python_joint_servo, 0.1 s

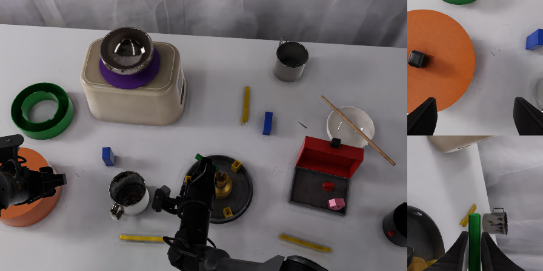R joints 60 124 -69 -92 64 60, 354 27 104, 95 -7 -30, 28 -23 93, 11. L joints 14 68 -50 -4 53 4, 261 361 187, 39 9 -92, 24 -97 0, 67. Camera 5 6 981, 43 3 -90, 7 -100 0
right.servo_j([1.042, 2.165, -1.210, -1.606, 1.115, 1.046])
right.gripper.move(0.011)
left.servo_j([0.236, 1.179, -0.865, -0.067, 0.923, 0.071])
left.gripper.move(0.067)

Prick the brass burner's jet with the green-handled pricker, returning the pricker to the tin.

right.servo_j([1.040, 2.191, -1.210, -1.620, 1.117, 1.072])
right.gripper.move(0.000)
left.gripper.move(0.068)
